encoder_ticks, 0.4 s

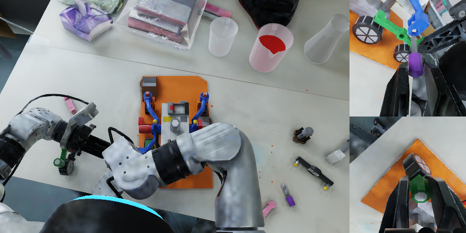R joints -102 -9 86 -21 16 70 72, 169 48 74, 0 -5 -100, 63 77 -4, 18. L joints -34 67 -39 13 -62 33 -85, 207 125 87, -19 -94 -27, -69 -6 72, 13. Camera 83 -44 682, 37 6 -93, 16 -99 0
892,1951,3032,1807,2231,2840,2868,18,1667,2811,1605,2190,1348,2419,1081,13

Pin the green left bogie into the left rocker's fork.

887,1957,3027,1807,2226,2838,2867,5,1665,2812,1606,2188,1344,2419,1084,0
